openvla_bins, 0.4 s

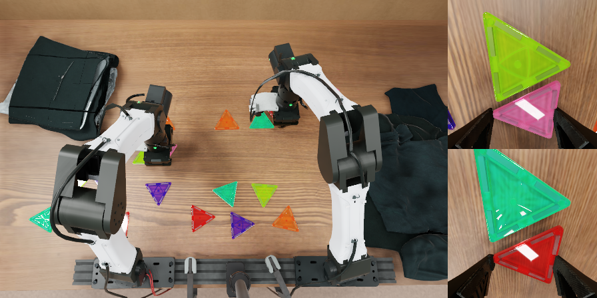R 167 -95 965, 1 34 94, -3 -94 34, 62. L -170 14 928, -1 34 94, -1 -94 34, 62. Camera 899, 0 -32 -95

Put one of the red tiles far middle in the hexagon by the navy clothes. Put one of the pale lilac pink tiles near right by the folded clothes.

127 128 128 128 128 128 155 126 128 128 128 128 128 157
